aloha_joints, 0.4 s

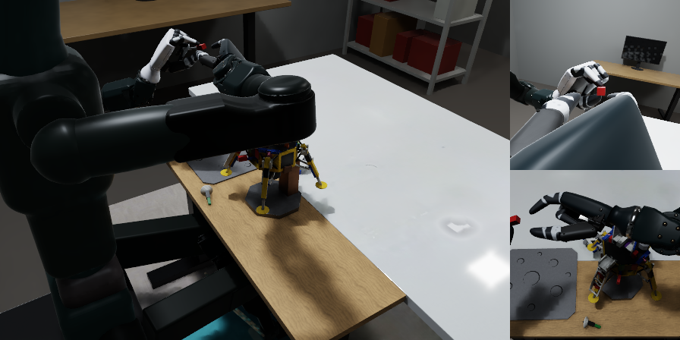R joints -92 -35 84 -16 57 9 -26, 395 143 382, -14 99 -1, 98 14 15, 34, tips -29 54 215, -22 103 208, -28 67 143, -46 80 131, -69 90 130. L joints -14 42 -15 -18 55 -4 50, 397 188 373, 60 -76 25, -9 26 96, 11, tips 9 78 217, 3 111 213, 16 74 153, 34 84 140, 58 94 142. Camera -34 -789 747, 42 69 -58, 85 -52 -1
[-0.252, 0.735, -0.270, -0.309, 0.967, -0.072, 0.869, 0.11, 0.009, 0.078, 0.217, 0.003, 0.111, 0.213, 0.016, 0.074, 0.153, 0.034, 0.084, 0.140, 0.058, 0.094, 0.142, -1.614, -0.605, 1.463, -0.272, 0.991, 0.157, -0.447, 0.35, -0.029, 0.054, 0.215, -0.022, 0.103, 0.208, -0.028, 0.067, 0.143, -0.046, 0.080, 0.131, -0.069, 0.090, 0.130]

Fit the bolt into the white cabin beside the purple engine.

[-0.253, 0.740, -0.274, -0.309, 0.963, -0.067, 0.870, 0.00, 0.009, 0.078, 0.217, 0.003, 0.111, 0.213, 0.016, 0.074, 0.153, 0.034, 0.084, 0.140, 0.058, 0.094, 0.142, -1.645, -0.595, 1.520, -0.239, 0.988, 0.102, -0.462, 0.43, -0.029, 0.054, 0.215, -0.022, 0.102, 0.208, -0.028, 0.067, 0.143, -0.046, 0.080, 0.131, -0.069, 0.090, 0.130]
